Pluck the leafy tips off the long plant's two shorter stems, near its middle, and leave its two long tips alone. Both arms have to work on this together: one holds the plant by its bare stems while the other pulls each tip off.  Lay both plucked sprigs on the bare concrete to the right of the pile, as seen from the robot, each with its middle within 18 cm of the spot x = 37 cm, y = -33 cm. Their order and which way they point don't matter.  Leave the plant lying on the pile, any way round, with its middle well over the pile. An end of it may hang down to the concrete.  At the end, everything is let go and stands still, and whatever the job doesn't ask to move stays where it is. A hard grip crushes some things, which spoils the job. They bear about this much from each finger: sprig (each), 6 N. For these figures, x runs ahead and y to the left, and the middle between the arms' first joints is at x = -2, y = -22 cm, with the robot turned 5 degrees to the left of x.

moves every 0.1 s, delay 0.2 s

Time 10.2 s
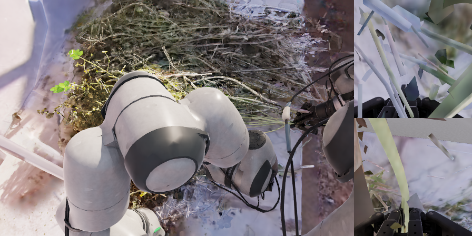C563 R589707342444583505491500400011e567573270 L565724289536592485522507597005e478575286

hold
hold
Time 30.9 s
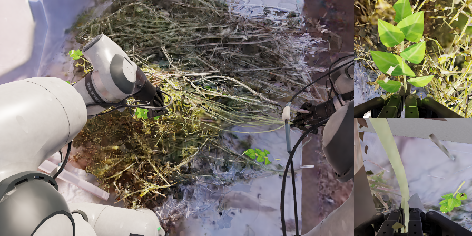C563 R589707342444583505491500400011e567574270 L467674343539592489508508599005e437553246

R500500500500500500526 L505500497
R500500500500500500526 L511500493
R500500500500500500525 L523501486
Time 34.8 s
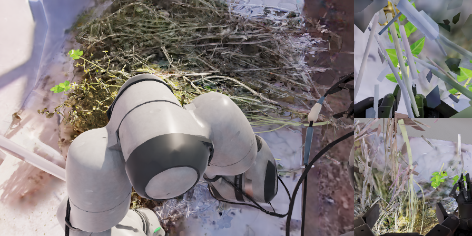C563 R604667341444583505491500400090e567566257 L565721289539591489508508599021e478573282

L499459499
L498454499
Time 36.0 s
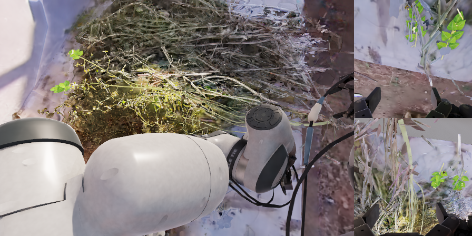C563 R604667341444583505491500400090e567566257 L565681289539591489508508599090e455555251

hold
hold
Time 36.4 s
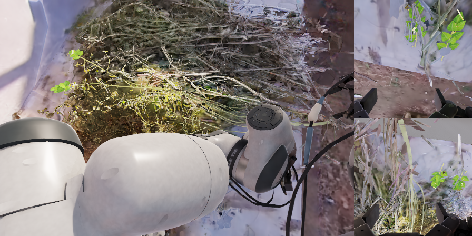C563 R604667341444583505491500400090e567566257 L565681289539592489508508599089e455555251

hold
hold
hold
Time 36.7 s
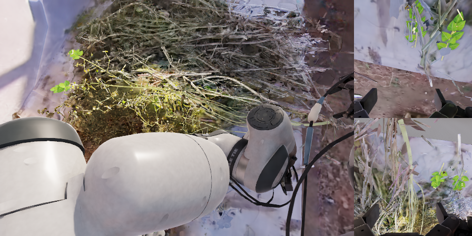C563 R604667341444583505491500400090e567566257 L565681289538592489508508599089e455555252

hold
hold
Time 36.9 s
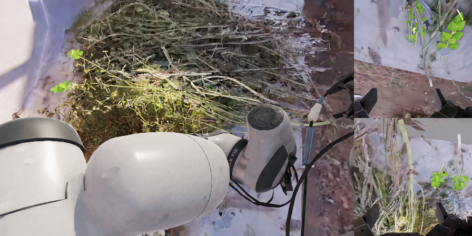C563 R604667341444583505491500400090e567566257 L565681289538592489508508599089e455555252

hold
hold
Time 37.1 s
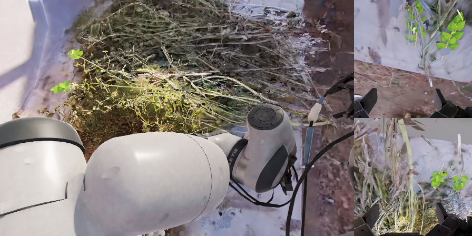C563 R604667341444583505491500400090e567566257 L565681289538592489508508599089e455555252

hold
hold
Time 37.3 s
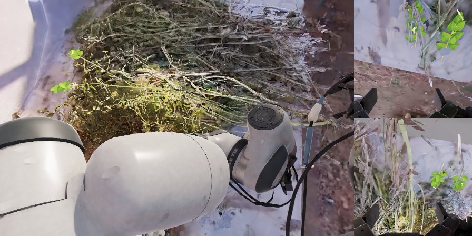C563 R604667341444583505491500400090e567566257 L565681289538592489508508599089e455555252

hold
hold
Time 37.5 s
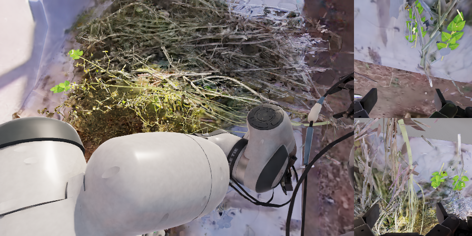C563 R604667341444583505491500400090e567566257 L565681289538592489508508599089e455555252

hold
hold
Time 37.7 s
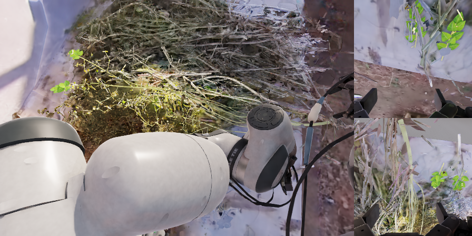C563 R604667341444583505491500400090e567566257 L565681289538592489508508599089e455555252

done
